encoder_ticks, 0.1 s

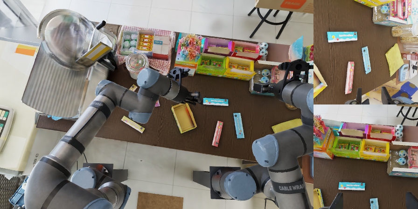R joints -72 -54 -111 -77 82 16, 379 -399 421, 49 0 -87, -1 -100 -1, 88. L joints -113 -90 -113 -50 48 -24, 350 -153 275, -6 -70 -72, -9 -71 70, 32. Camera 66 6 1203, 28 2 -96, 3 -100 -1
1225,1431,781,1176,2977,2229,88,758,1026,763,1478,2598,1781,32

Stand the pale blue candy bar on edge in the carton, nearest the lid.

1225,1431,781,1176,2977,2229,88,743,1015,763,1480,2588,1771,33
